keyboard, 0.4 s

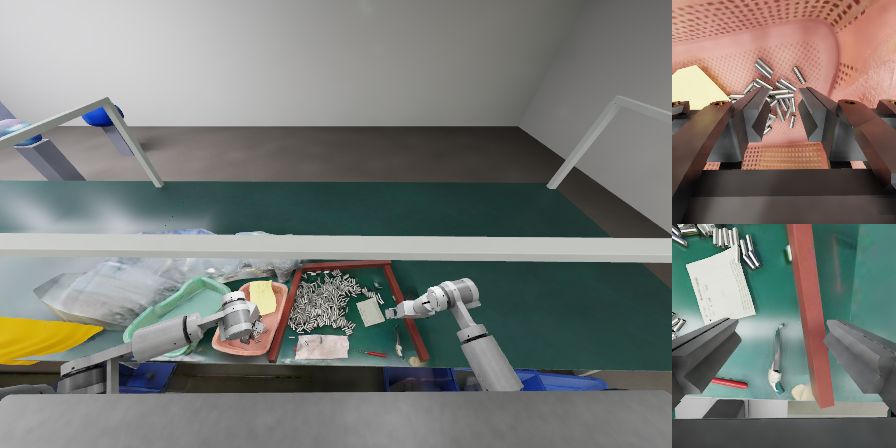R 248 863 381, 0 96 30, 100 0 1, 74. L -319 903 339, -13 98 13, -27 9 -96, 28. Base. Camera 966, 0 70 72, 100 1 0

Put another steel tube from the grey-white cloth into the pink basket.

L> d93 r67 w37 i8 e12 l2 z3
